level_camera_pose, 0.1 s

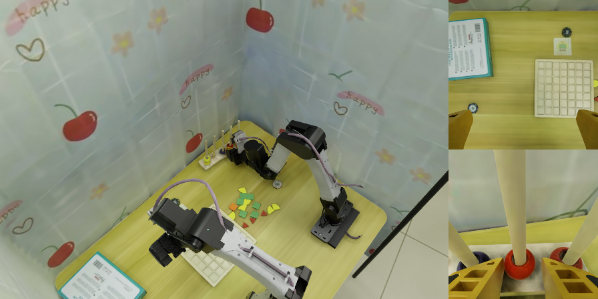R 32 1177 900, -56 34 75, 80 -1 60, 32. L -134 891 378, -37 87 32, 66 1 75, 94. Camera 1211, 0 80 60, 100 0 0
R508794475444534575580499560032 L467723345463587532566501575094

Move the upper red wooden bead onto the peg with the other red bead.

R508794475444534575580499560028
